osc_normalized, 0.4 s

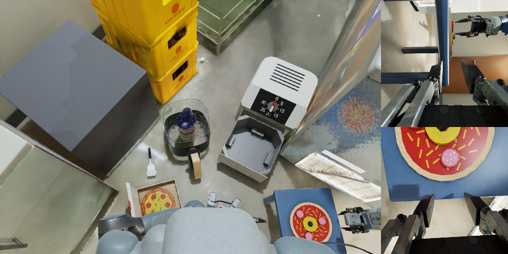R 128 -584 289, -1 21 -98, 100 7 0, 50. L 123 -267 248, -12 -99 0, 0 0 100, 30. Camera 74 31 1449, 37 2 -93, 2 -100 -1

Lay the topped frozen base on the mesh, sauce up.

[-0.003, 0.020, -0.062, -0.005, -0.002, 0.000, 0.01, 0.000, 0.000, 0.000, 0.000, 0.000, 0.000, 0.41]
